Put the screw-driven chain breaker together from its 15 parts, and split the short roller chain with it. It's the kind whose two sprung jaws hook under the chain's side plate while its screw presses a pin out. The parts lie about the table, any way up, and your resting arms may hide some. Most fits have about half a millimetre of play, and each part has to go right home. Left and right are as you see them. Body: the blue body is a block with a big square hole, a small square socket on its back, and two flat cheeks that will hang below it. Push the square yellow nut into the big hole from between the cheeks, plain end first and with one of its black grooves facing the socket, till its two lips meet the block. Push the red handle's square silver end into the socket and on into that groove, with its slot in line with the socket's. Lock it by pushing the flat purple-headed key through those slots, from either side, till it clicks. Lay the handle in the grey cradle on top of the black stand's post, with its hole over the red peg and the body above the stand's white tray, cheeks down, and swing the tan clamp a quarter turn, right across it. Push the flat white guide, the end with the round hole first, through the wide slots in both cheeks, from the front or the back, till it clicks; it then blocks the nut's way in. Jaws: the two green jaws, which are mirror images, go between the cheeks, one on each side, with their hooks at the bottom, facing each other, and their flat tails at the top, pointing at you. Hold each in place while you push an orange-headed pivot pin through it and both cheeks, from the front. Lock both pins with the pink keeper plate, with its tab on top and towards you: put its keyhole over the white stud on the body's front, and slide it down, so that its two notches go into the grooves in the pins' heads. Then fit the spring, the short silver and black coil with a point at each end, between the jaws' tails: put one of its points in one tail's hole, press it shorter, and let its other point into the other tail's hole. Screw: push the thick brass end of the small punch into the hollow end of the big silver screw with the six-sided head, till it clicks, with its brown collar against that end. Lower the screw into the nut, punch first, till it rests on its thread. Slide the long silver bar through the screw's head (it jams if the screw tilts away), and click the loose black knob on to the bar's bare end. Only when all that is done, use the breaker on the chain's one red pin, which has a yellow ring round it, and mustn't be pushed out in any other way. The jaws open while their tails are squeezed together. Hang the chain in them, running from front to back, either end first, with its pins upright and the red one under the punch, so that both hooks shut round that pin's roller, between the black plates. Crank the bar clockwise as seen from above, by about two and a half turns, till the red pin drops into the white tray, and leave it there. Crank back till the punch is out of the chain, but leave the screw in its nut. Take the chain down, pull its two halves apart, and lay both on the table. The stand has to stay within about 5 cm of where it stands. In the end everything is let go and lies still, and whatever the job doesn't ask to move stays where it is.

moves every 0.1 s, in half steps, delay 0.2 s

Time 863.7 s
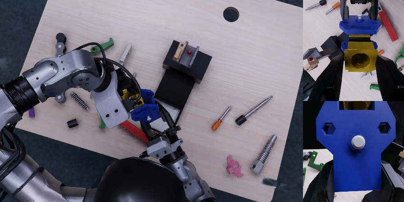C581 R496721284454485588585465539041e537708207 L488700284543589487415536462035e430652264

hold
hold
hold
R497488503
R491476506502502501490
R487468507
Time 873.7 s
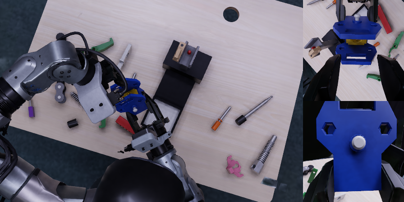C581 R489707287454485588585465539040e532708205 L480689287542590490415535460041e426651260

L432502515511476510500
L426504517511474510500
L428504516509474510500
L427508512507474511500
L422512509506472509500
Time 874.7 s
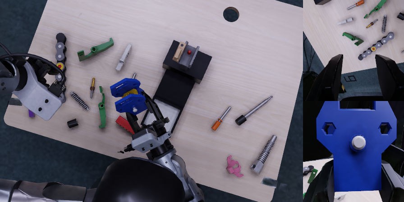C581 R489707287454485588585465539040e532708205 L447689292532593519435536433037e414656242

L422542487495470503500
L423548482495470503500e496494462
L449534486495480503500e500486477
L457540484492482502500
L459544486495482497500
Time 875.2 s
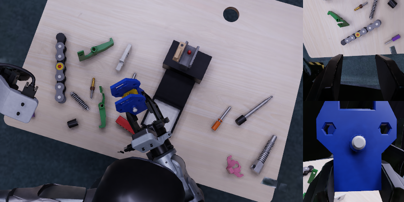C581 R489707287454485588585465539040e532708205 L431696290525594524451534420037e412658233

L444564473489474499500
L457550476490480501500
L471556474487484499500
L479568472484486496500
L477584465480482495500
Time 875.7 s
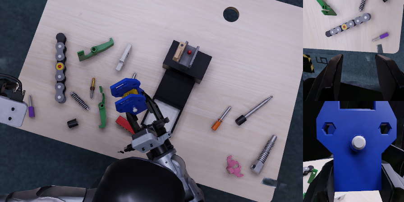C581 R489707287454485588585465539040e532708205 L423705287524594525463532413037e412658230

L489588466478484495500
L501590465478488493500
L503574470480490495500
L509572469480492495500
L519574470480494495500
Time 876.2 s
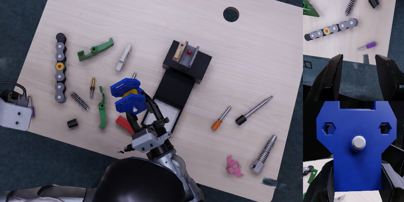C581 R489707287454485588585465539040e532708205 L422721283527595517472525407037e412659232

L514556476484494496500e501512520
L514550474484494496500e503512520
L520554474484496496500
L530560472481502497500
L529558470481500497500
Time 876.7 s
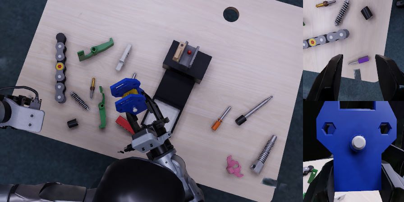C581 R489707287454485588585465539040e532708205 L428732281532594510475519405037e413662238

L530558465479500497500
L528562458477500500500
L538564455475506500500
L545562458476512502500
L531544467480512503500
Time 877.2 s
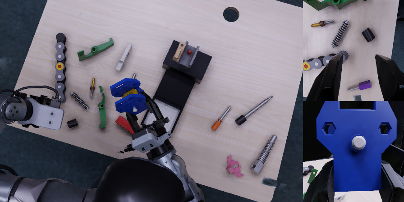C581 R489707287454485588585465539040e532708205 L439742280539592504474515404037e414669245

L531540469483512504500
L541540475484514502500
L555540480485516500500
L557538479486518501500
L556536478488520503500
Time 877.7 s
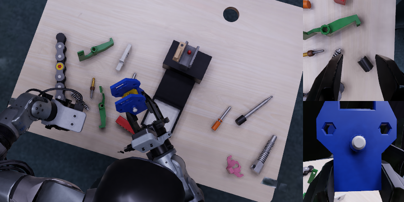C581 R489707287454485588585465539040e532708205 L452750278543590492466507406037e418682246

L562534482488520503500
L537526482491514504500
L533524485493514504500
L534520487495516503500
L545518491494516501500
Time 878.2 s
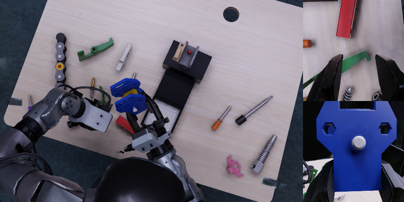C581 R489707287454485588585465539040e532708205 L467756277544588482455503411037e425692251

L531516490495514503500
L522514488495512505500
L516512490497510505500
L515510492497508503500
L513508493497508503500
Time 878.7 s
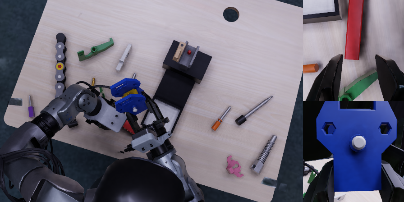C581 R489707287454485588585465539040e532708205 L476758277542587476447503415037e431696255

L511506493499508502500
L510506491499508502500
L511506493498508500500
L511506493498506500500
L504504493499506502500
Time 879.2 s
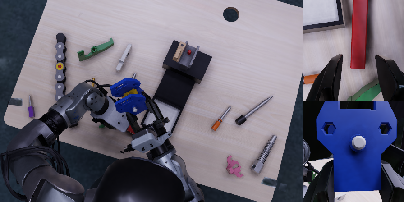C581 R489707287454485588585465539040e532708205 L479759278541587474444502417037e434698256

L500504492
L498504492
L498502492
L496502493
L496502493
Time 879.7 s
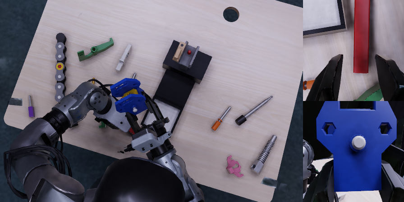C581 R489707287454485588585465539040e532708205 L481759278541587474442502418037e435698257

L498502492
L498502492
L498502492
L498502492
L496502493
L497502495
L497502497
L497502497
L497502497
L497502497
L497502497
L497502497
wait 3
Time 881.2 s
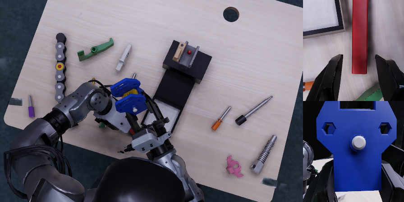C581 R489707287454485588585465539040e532708205 L481760277540588473442501419037e435698257

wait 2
L507512496
L513524493
L511522495
L512520497
L512518497
L514520497
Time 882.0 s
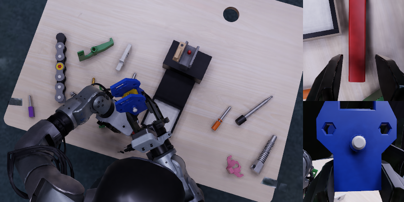C581 R489707287454485588585465539040e532708205 L482763275539588472441500419037e437700256

L510514498
L508512498
L510512498502498500500
L512514497
L512516497
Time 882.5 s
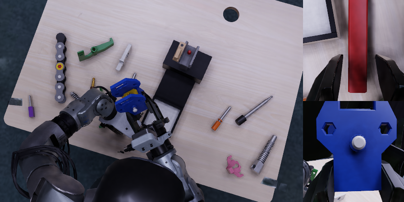C581 R489707287454485588585465539040e532708205 L483766274539588472441501419037e439701256

L506512499
L506504500
L505500503500500498463
L506500500500500498463
L504500501500500498477
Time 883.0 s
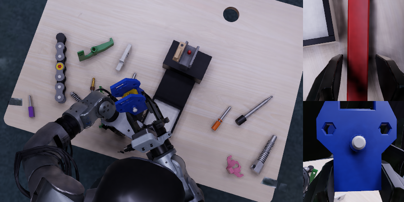C581 R489707287454485588585465539040e532708205 L484769274539588473442501418030e440702256

L504500501500500500478
L504500501500500500478
L504500501
L506500500
L506500500
L504500501
L504500501
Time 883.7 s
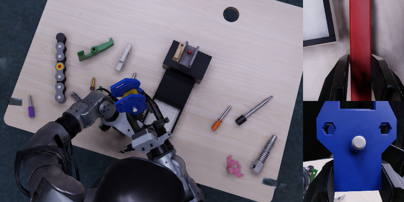C581 R489707287454485588585465539040e532708205 L484769274539588473442501419022e441702256

L504500501
L504500501
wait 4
R518488499494490508490 L500480500
R535476499485482516490 L498460499
R552462501486478524490 L490436511506502492490
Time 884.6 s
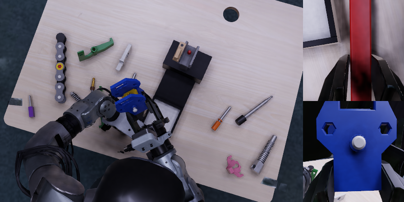C581 R489707286453485587585465540040e533708205 L485769274539588473442501419022e440702256

R552454501488478528490 L487424524513500484490
R537470501493486520490 L493444520511500487490
R537468501495488522490 L495444528515502480490
R544466501495486522490 L489438538522504474490
R540470502498490517490 L484448535521502478490
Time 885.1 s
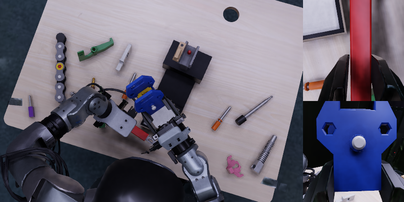C581 R497701286443486581582482555040e540706204 L482758277543588478441509419022e433698255

R546462503503488522490 L497440536524504473490
R554458501507486527490 L496434542528504470490
R548468502505490521490 L492446535521502478490
R554468503508494523490 L497440536523502476490
R558462502512492524490 L494434541526502473490
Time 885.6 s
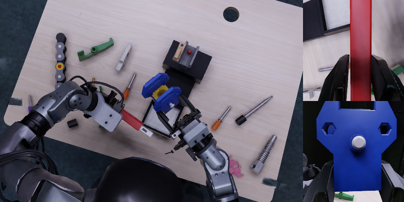C581 R505694285437476574577495564040e544705205 L478747284556582491442531424022e427692253

R550470504511496518490 L492446533522502480490
R542476504510498514490 L498442533523502476490
R538478503509498512490 L498434540528502472490
R532482504508498508490 L498420548535502468490
R521488503505500505490 L500416548537502466490
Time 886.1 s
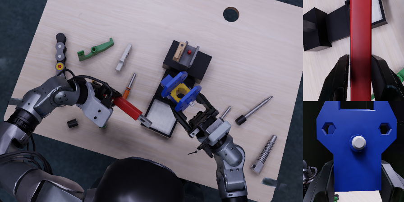C581 R513688285437463568573502568040e545705207 L478737290569572502448552432022e424689253

R513496503 L504414547537502466490
R511496503 L503418545535504468490
R511498503 L509414545537504468490
R511496503 L513416542537504468490
R511496503 L516416539537502468490
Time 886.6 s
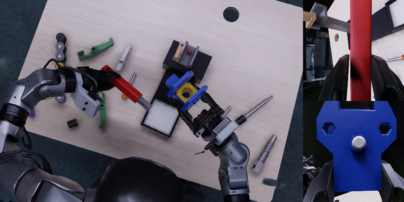C581 R515687285438459566572502569040e545705208 L480721300584551516462578450022e424688254

R511496503 L518416539535502468490
R511496503 L521418536535502468490
R511496503 L520424532534502471490
R507498502 L512446522524502480490
R505500503 L509454518520500482490
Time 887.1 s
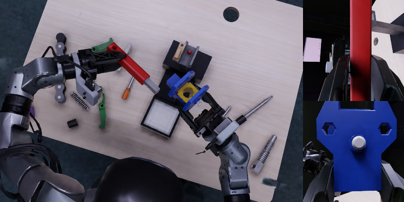C581 R515687285438458567573502569040e545705208 L485704308594524523482595473022e428690259

L510458516519500485490
L514456515519500485490
L510462514515500488490
L505470511512500489490
L504474509510500491490
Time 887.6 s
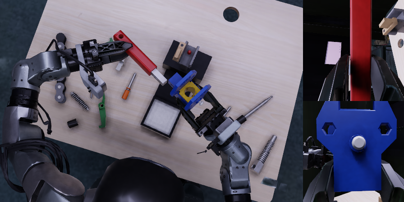C581 R516687286438458567573502568040e546705208 L489696311597510524493599487022e433691262

L504476507508500492490
L504476507509498494490
L504478507507498494490
L504476507507498494490
L504476507506500492490
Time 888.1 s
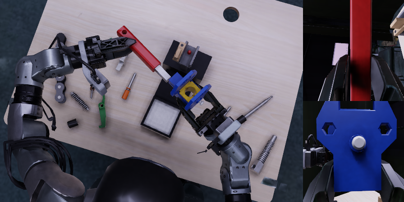C581 R516687286438458567573502568040e546705208 L491693312597504523497600492022e435692264

L503476505508500492490
L500482506507498494490
L497486503
L497486503
L497486503
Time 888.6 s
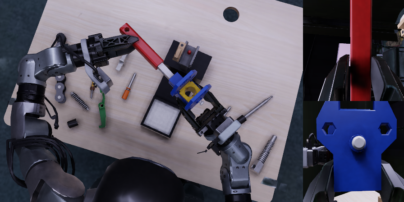C581 R516687286438458567573502568040e546705208 L493691313597501523500600494022e436692264

L497488503
L496486501
L496486501
L496488501
L497486503
L495486503
L497488503
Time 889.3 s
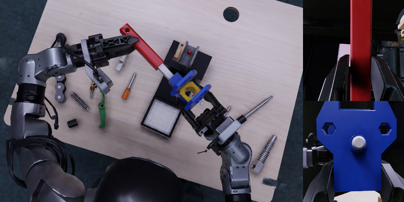C581 R516687286438458567573502568040e546705208 L493691313597501523500600495022e436692264

L497488503
L495488503
L495486503
L495488503
L495486503
L495488503
L495488503
L495488503
L495488503
L495488505
L495488505
L495488505
L497486503
L497486503
L497486503
L497486503
L497486503
L497486503
L497486503
L497486503
L497486503
L497486503
L497486503
L497486503
L497486503
L497486503
L497486503
L497486503
L497486503
L497488503
L497488503
L497488503
L497488503
L497488503
L497488503
L497488503
L497490503
L497490503
L497490503
L497490503
L497490503
L495484503
L493478504503500495490
L493478504
L497486503
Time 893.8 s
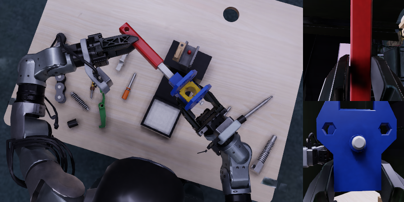C581 R516687286438458567573502568040e546705208 L493690313597501524501600495022e436692264

L496490501
L498490500
L498490500
L498490500
L498490500
L498492500
L498490500
L498490500
L498492500
L498490500
L498490500
L498490500
L498490500
L498490500
L498492500
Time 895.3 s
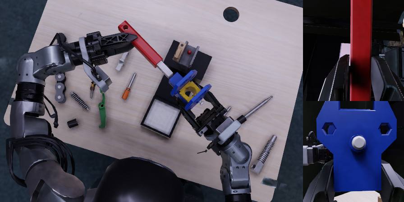C581 R516687286438458567573502568040e546705208 L492689314597499524502600495022e436691265

L498494500
hold
hold
L499500496500498500490
L500500494498498500490
L500500494
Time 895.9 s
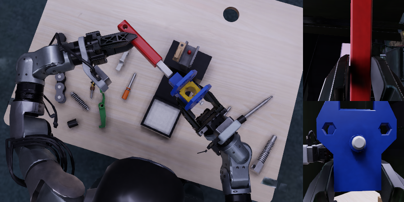C581 R516687286438458567573502568040e546705208 L492688313597499523502600496022e436691265

L503496497
L505500495
L504500493
L506500490
L509500487
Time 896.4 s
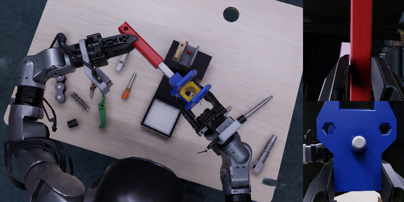C581 R516687286439458567573502568040e546705208 L493688313597499525502600495022e435692263

L509500487
L509502487
R500500500 L500500500500500500490
R500500500500500500490
hold
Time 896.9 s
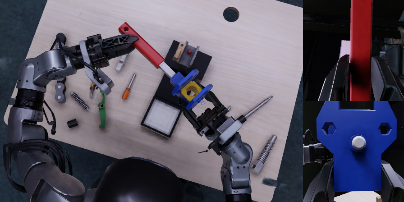C581 R517686286439458567574502568040e546705208 L493688312596499527502600495022e434693262

hold
hold
R500500500 L502504500500502500490
R498500499 L504508499500504500490
R496502499 L506510499499506502490
L506512499499506502490
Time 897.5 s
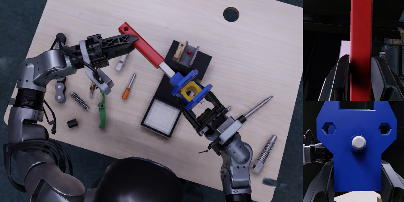C581 R517686286439458567573502568040e546705208 L493688313596499526502600495022e434693262

L503510497
L504510493
L507508488
L510508489
L511504487
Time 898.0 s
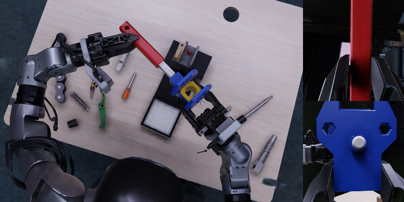C581 R517687286439458568574502567040e545705208 L493688313597499525503600494022e435692264

L513506484
L512506483
R500500500500500500490 L500500500500500500490
hold
hold
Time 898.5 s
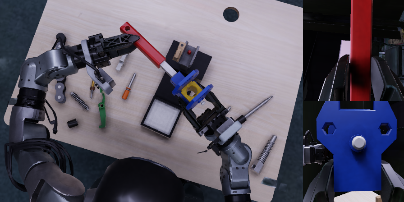C581 R517686286440458568575502567040e545705208 L493689313596499527502600494022e435693262

hold
hold
L503504497500504502490
R498502500498496499490 L507506496501510504490
L507508494501508504490
